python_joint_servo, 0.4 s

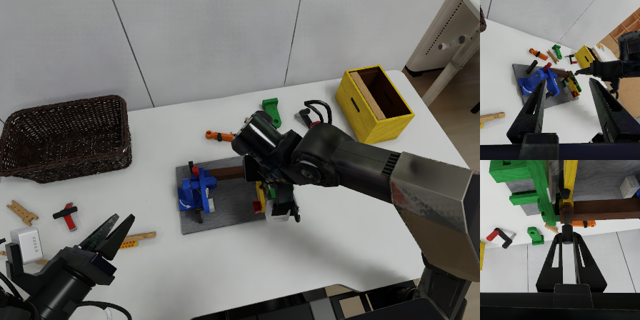R joints 44 117 -96 45 -13 -135, 332 -68 120, 50 9 -86, 5 99 13, 12. L joints -17 60 -24 -24 -21 -37, 231 195 226, 78 -61 -15, -40 -66 63, 50. Camera 43 44 671, 49 -11 -86, -22 -98 0
right.servo_j([0.763, 2.038, -1.673, 0.786, -0.231, -2.348])
right.gripper.move(0.012)
left.servo_j([-0.290, 1.053, -0.412, -0.426, -0.366, -0.645])
left.gripper.move(0.050)

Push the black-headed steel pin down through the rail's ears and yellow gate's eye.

right.servo_j([0.770, 2.039, -1.610, 0.723, -0.235, -2.342])
right.gripper.move(0.000)
